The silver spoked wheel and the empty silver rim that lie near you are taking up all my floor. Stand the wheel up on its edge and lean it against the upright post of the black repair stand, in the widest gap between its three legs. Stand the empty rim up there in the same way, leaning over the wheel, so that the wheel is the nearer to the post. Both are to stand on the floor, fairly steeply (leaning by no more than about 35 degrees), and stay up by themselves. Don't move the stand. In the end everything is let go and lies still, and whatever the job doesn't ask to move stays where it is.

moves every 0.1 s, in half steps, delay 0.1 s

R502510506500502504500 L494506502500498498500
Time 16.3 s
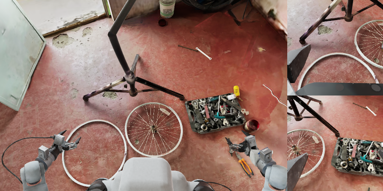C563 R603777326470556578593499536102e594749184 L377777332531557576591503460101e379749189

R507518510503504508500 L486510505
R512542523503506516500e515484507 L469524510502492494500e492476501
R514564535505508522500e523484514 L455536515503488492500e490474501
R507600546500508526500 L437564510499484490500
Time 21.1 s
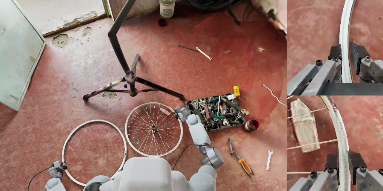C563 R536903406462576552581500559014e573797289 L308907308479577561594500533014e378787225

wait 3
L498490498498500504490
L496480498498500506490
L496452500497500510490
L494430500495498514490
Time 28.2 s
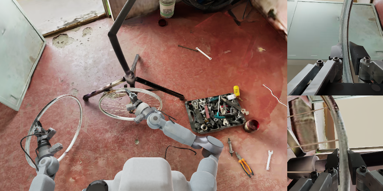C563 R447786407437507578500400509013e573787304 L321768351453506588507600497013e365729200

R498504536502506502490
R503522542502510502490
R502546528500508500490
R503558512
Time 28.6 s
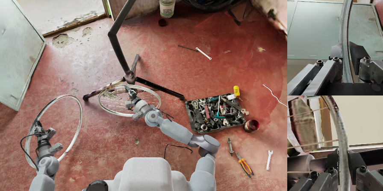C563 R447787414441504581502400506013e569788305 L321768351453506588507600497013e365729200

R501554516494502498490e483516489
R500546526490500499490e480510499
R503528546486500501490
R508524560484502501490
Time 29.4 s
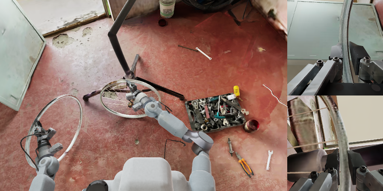C563 R447797430441515579503402520013e561786310 L321768351453506588507600497013e365729200

R507534540486500497490
R506534532488500499490e490478523
R508532524490500499490e495480518
R501528514494500496490
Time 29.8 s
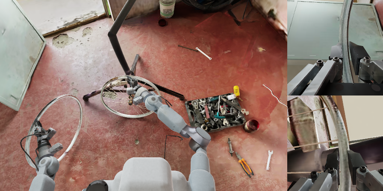C563 R448800439441520578504404528013e557782315 L321768351453506588507600497013e365729200

R500524504
R500522498
R502522496
R502522494
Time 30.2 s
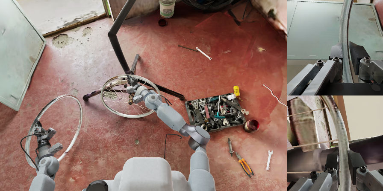C563 R448800441442521579504404528013e556781316 L321768351453506588507600497013e365729200

R502522494
R502522494
R502522494
R502522494
R500522496
R500520496
R501522492496500498526
R503524488496498498526
R503522490498498498522
R506512498500500498507
R509508491 L512500503500502500490
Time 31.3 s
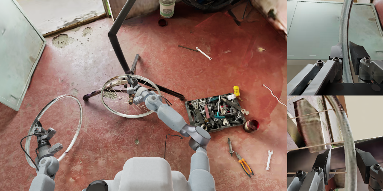C563 R448802439441522578503404529038e558782315 L321768351453506588507600497013e365729201

R515506483 L523498508500506500490
R522504476 L550500521498516500490
R522502472e537496491 L570500531498522500490
R531498458e553498482 L599502541498532500490e494504506
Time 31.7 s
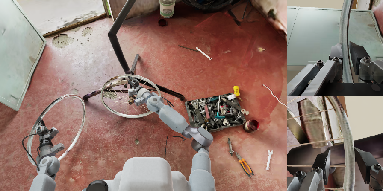C563 R451801435441522578503404529038e563782313 L330768354462506592507600496013e364729201

R538492445 L620504548498538500490e493506513
R550486416 L626506549498540498490
R561482394 L630506551496540498490
R549482370498492502500 L630508547496540498490
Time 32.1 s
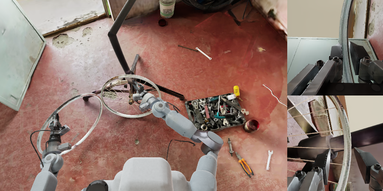C563 R461799423442522578502404529038e576782307 L352768363486507599505600493013e362729205

R532484355498486502500 L629506545496540500490
R526490348498484500540 L629508545496538500490
R523492346498482500540e576500407 L627510545496538500490e470510562
R519494344498482500540e570496403 L629512543496538500490e471510572
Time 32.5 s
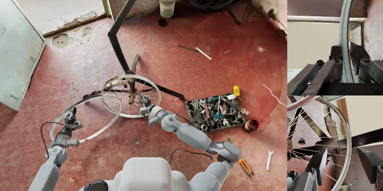C563 R469796391434523572499404529067e596780289 L383770374519510598502599489013e355728218

R524494348498484500535 L627510543498536500490
R519492370500486500523 L627510541498534500490
R516494389500488500512 L629512541498532500490
R511500423498490500500 L625512542498530500490
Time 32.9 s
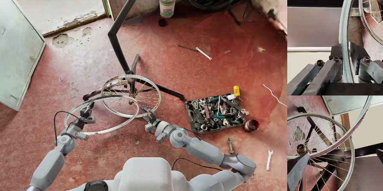C563 R474794365427522565497404529101e608776275 L411772383543511589499599488013e350729237

R507504449498494500500e518492465 L625512540498530500490
R505504480e504504478 L617512536498526500490
R504506494 L609514535500524500490
R504504502 L599518533500518500490
